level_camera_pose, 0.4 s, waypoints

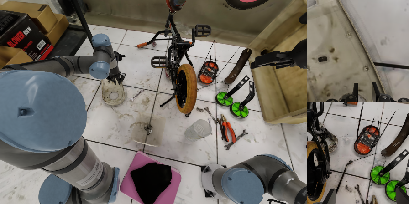R 390 321 309, -2 87 48, 100 2 2, 88. L -218 681 488, 0 100 0, 100 0 -8, 23. Camera 743, 2 89 45, 100 -3 0
R598580327498587548600502502088 L446670372500600500600500492023

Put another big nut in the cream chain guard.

L482668332500600500596500472023
